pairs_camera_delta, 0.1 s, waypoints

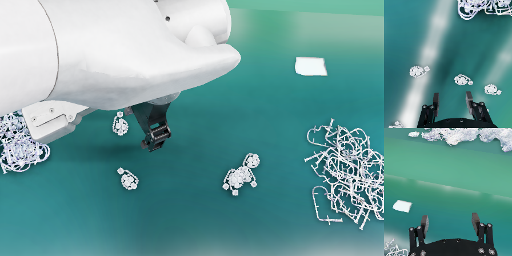R 377 -100 739, -37 -54 76, 93 -25 28, 71. L -69 -5 714, -22 34 91, -45 -87 22, 44. Camera 703, 21 -35 -91

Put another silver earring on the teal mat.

L: position x=-8 y=+59 z=-24 rotation rx=+3.2 ry=-5.3 rz=-16.0 grip=+1
